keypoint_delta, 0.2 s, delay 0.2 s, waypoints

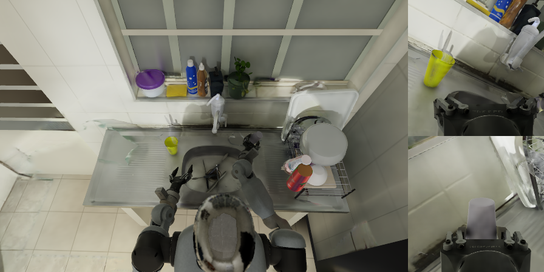R 276 1170 746, 38 36 85, 76 40 -51, 57. L -126 1140 547, 27 24 93, 85 -51 -11, 93. Camera 1287, -2 84 54, 100 2 0

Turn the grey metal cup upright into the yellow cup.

R463475462457481500412506540 L532478519488455501547509494
